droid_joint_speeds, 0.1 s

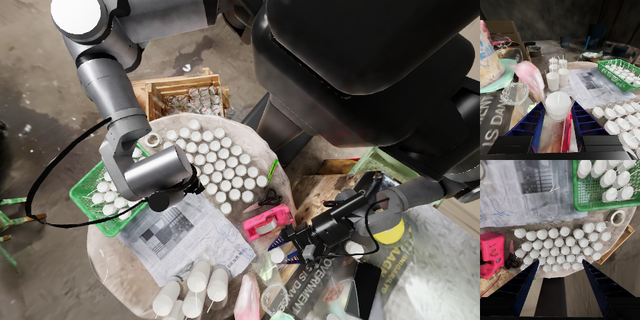R joints -89 -55 75 -100 -90 83 -14, 374 -137 233, 6 -4 -100, -15 -99 3, 89. L joints 23 48 -9 -133 -13 19 39, 392 244 247, 93 -26 -25, -26 -96 0, 46. Camera 277 -3 869, -7 -6 -100, -65 76 0

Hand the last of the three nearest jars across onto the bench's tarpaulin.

[0.41, -0.29, -0.19, -0.13, 0.34, 0.01, -0.01, 0.13, 0.06, -0.40, 0.23, -0.17, 0.15, 0.53, 0.25, 1.00]
